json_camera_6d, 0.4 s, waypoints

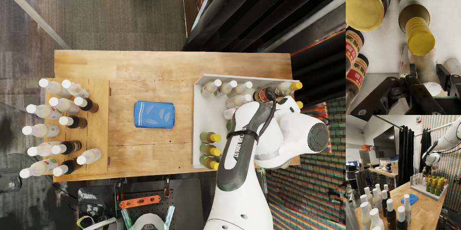R 281 -14 764, -14 -18 98, -99 -3 -14, 29. Camera 912, 14 -9 -99
{"arm": {"position": [0.281, -0.014, 0.764], "rotation": [-0.053, 0.984, 0.170, -0.989, -0.028, -0.143], "gripper": 0.029}}

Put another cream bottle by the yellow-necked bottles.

{"arm": {"position": [0.293, -0.014, 0.771], "rotation": [-0.062, 0.985, 0.163, -0.990, -0.041, -0.131], "gripper": 0.000}}
